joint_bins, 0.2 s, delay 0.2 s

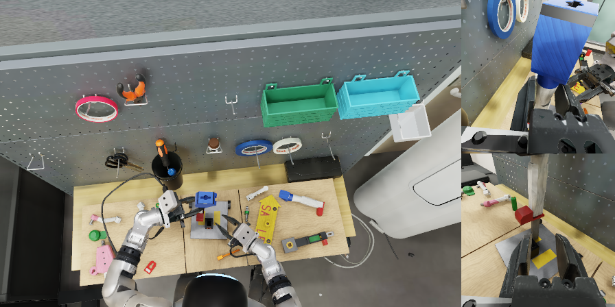R joints -13 -9 25 27 7 -19 32, 274 27 144, 54 82 -18, 83 -55 0, 28. L joints -22 47 -20 10 -34 -4 -51, 308 87 221, 43 -87 -23, -90 -43 -5, 24. Camera 75 -10 1257, 36 2 -93, 8 -100 1

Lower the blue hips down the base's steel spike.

128 128 128 128 128 128 128 85 127 124 127 136 131 122 126 0
